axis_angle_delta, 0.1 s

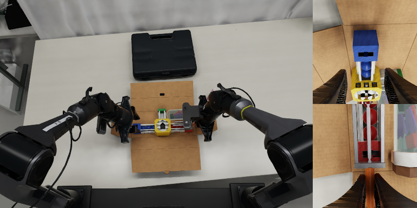R 261 -144 56, -1 17 -99, 100 2 0, 9. L 257 86 76, 1 -42 -91, 100 2 0, 43. Camera -2 1 868, 39 1 -92, -1 -100 -2

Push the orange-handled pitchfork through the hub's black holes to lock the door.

right position: 0.0 0.0 0.0; gripper: 0.0
left position: 0.0 0.0 0.0; rotation: 0.36 0.77 0.52 0.1; gripper: 4.1
